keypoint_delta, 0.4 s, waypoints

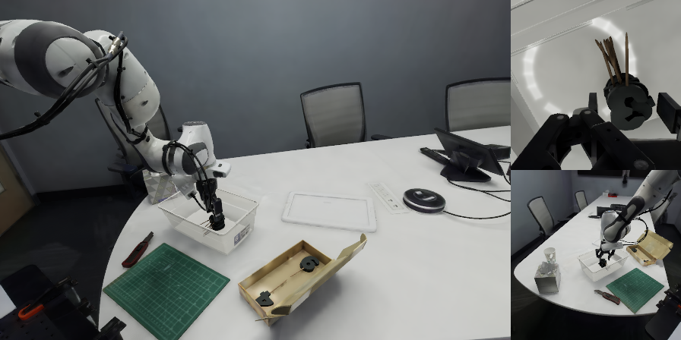R -206 563 769, -1 100 0, -56 0 83, 61. Camera 631, -4 46 89, 100 9 0

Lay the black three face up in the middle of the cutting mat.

R500506503503499496499499504
